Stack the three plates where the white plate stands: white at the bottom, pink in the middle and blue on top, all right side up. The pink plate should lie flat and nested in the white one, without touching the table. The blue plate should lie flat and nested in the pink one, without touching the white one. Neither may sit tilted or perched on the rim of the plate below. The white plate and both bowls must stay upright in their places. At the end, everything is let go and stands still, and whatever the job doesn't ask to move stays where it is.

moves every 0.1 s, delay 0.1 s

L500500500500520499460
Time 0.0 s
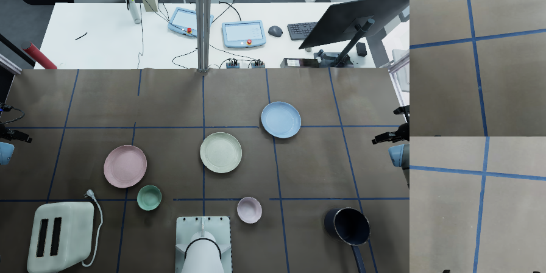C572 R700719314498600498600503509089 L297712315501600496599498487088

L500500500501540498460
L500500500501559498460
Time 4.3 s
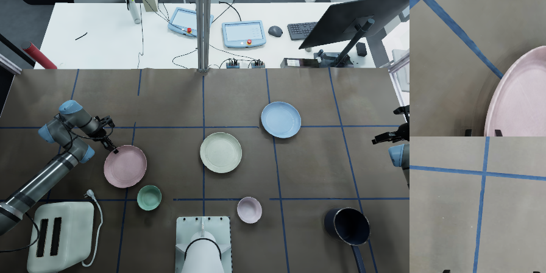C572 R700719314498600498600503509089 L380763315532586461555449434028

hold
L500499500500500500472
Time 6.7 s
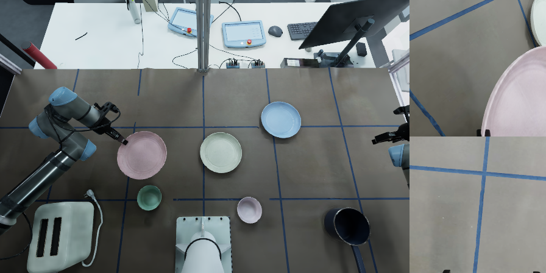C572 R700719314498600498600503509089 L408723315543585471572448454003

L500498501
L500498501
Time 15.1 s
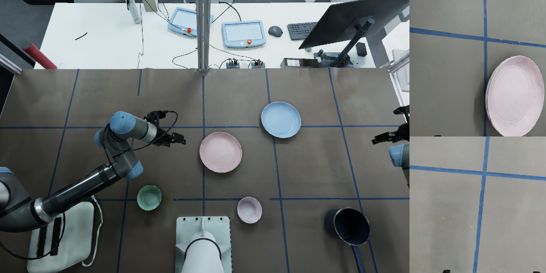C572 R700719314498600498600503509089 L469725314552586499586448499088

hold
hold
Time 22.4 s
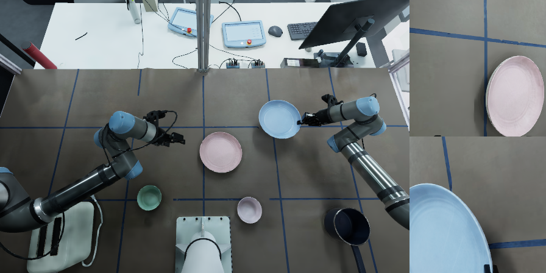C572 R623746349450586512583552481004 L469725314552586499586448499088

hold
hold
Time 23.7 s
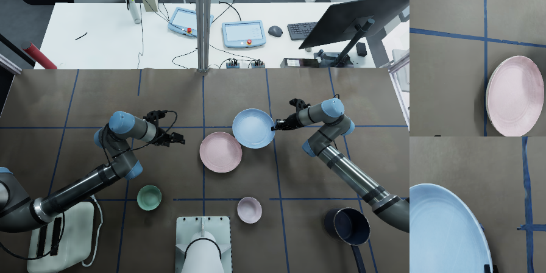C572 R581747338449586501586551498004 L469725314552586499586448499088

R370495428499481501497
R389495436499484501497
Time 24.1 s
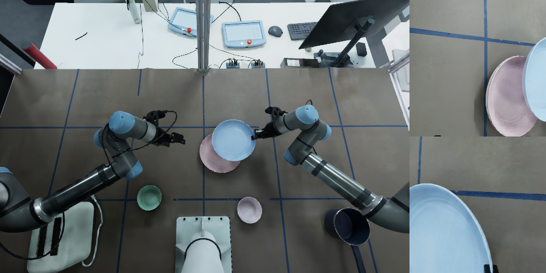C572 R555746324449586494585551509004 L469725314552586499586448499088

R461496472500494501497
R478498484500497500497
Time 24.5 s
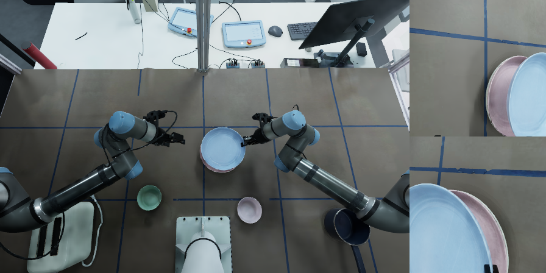C572 R546745318449586492585551513004 L469725314552586499586448499088

R496500497
R497501498
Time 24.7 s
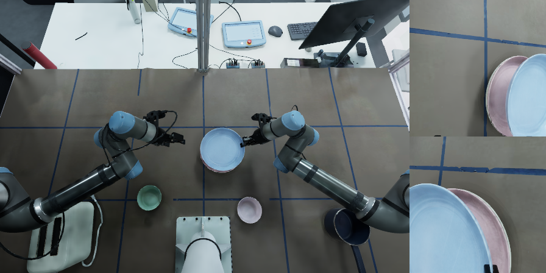C572 R545745318450586492585551514004 L469725314552586499586448499088

R498501499
R498501499
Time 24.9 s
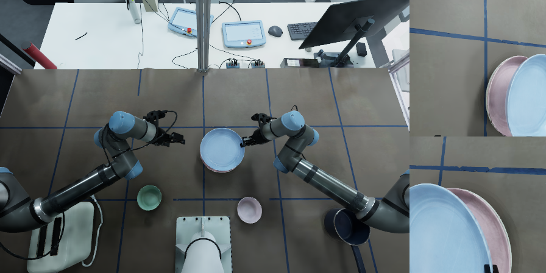C572 R545745318450586492585551514004 L469725314552586499586448499088

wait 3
R499510500
R499528500
R499536501
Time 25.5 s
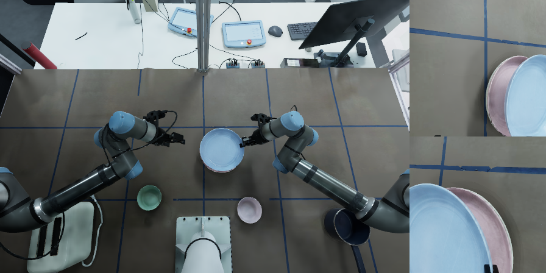C572 R545746318450586492585551514004 L469725314552586499586448499088

R499532501
R500523500
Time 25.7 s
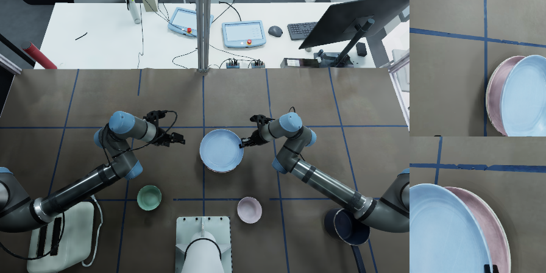C572 R545751318450586492585551514004 L469725314552586499586448499088

R500513500
R500507500
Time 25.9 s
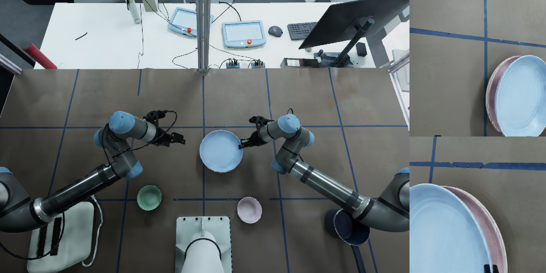C572 R544754318450586492585551514004 L469725314552586499586448499088

R500503500
hold
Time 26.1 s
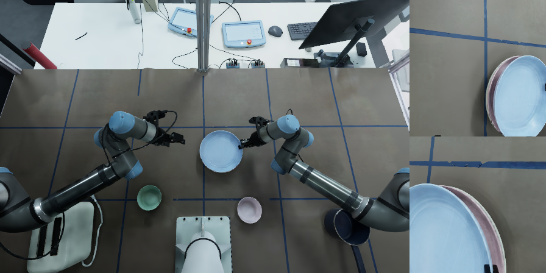C572 R544754318450586492585551514004 L469725314552586499586448499088

hold
R501500500500500500525
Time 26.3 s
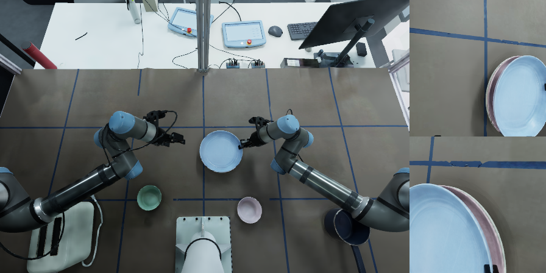C572 R544754318450586492585551514004 L469725314552586499586448499088

R501499500500500500525
R502498501500500500525
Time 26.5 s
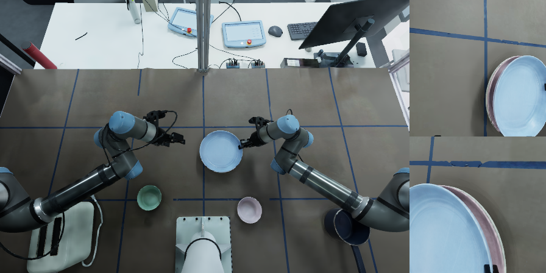C572 R544754318450586492585551514004 L469725314552586499586448499088

R503497501500500500525
R508489502500500500515
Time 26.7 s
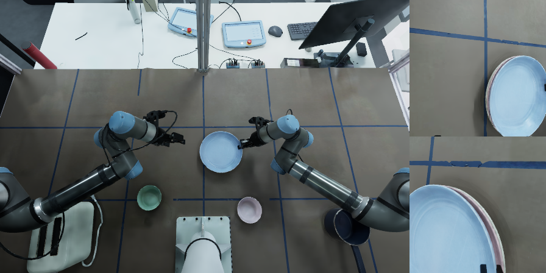C572 R544754318450586491585551514027 L469725314552586499586448499088

R513480503
R526463505500500500540
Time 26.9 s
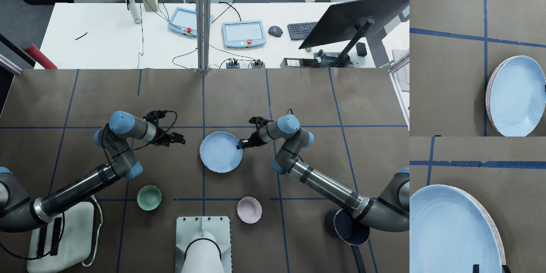C572 R545753318450586491585551514028 L469725314552586499586448499088

R537448507500500500540
R547436508500500500540
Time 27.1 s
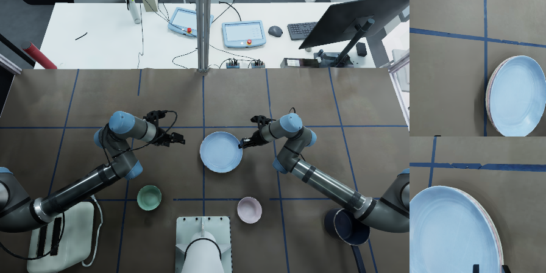C572 R548749318450586491585551514028 L469725314552586499586448499088

R552428509500500500540
R542443507500500500540
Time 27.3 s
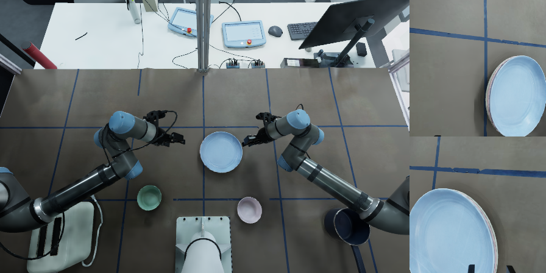C572 R554741319450586491585551514053 L469725314552586499586448499088

R530460504500500500536
R518476502500500500522
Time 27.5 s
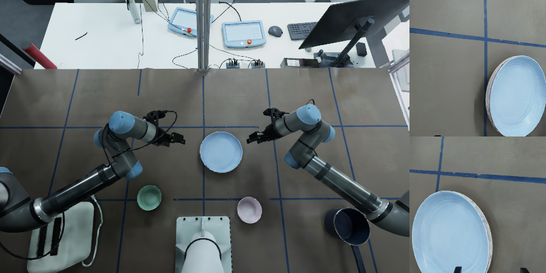C572 R559734320450586491585551514068 L469725314552586499586448499088

R509488501500500500520
R505494501500500500514
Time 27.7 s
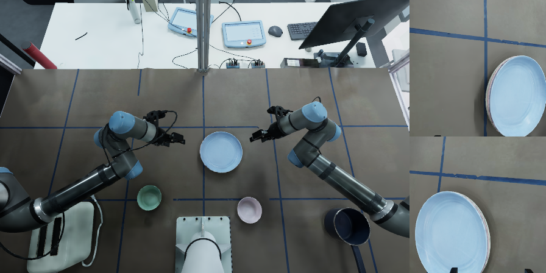C572 R560731320450586491585551514085 L469725314552586499586448499088

R503497501
R502498501
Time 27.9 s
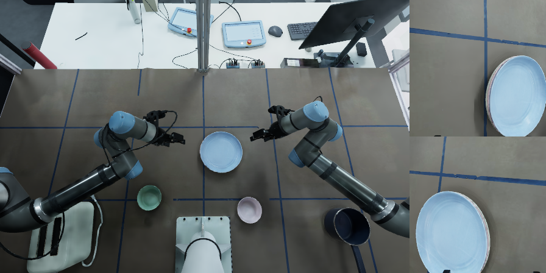C572 R561731320450586491585551514089 L469725314552586499586448499088

R502499501
R502499501
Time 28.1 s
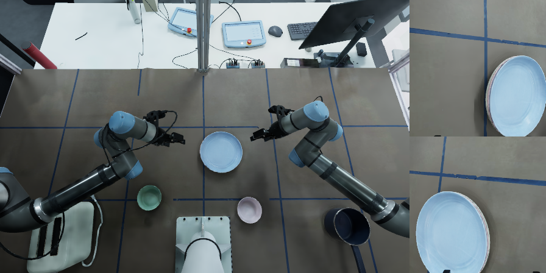C572 R561731320450586491585551514089 L469725314552586499586448499088

hold
hold
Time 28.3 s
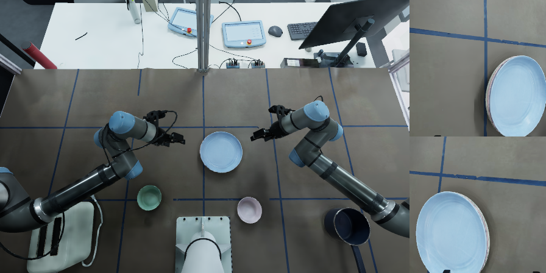C572 R561731320450586491585551514089 L469725314552586499586448499088

hold
hold
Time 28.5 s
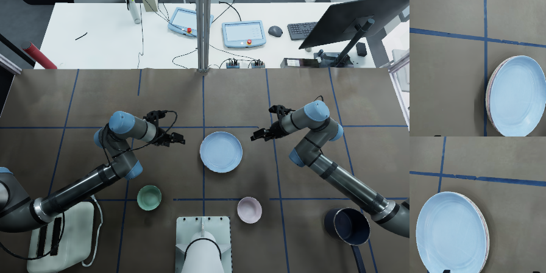C572 R561731321450586491585551514089 L469725314552586499586448499088

hold
hold
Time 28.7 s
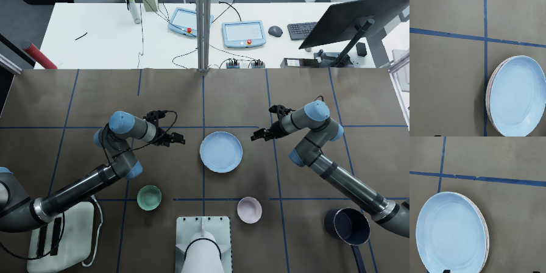C572 R561731321450586491585551514089 L469725314552586499586448499088

hold
hold
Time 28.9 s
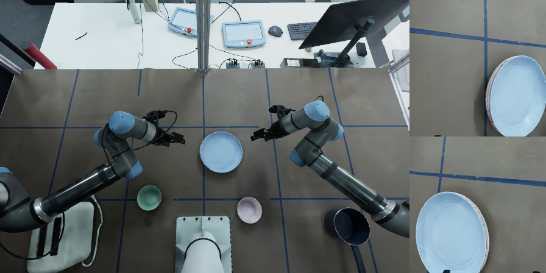C572 R561731321450586491585551514089 L469725314552586499586448499088

hold
hold
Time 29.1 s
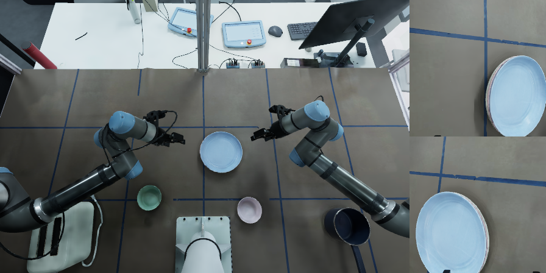C572 R561731321450586491585551514089 L469725314552586499586448499088

done
